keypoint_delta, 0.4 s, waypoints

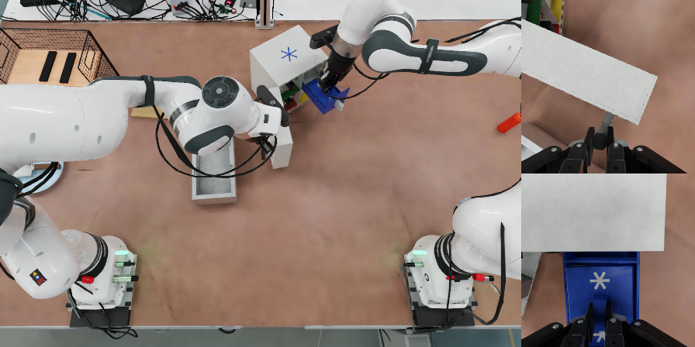R 220 874 618, -12 99 -8, 82 14 56, 15. L 5 838 410, 24 96 16, 57 -1 -82, 18. Camera 1044, 0 94 34, 100 0 0

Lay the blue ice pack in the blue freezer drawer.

R483505491544508528521498511 L500500500490500514510500486
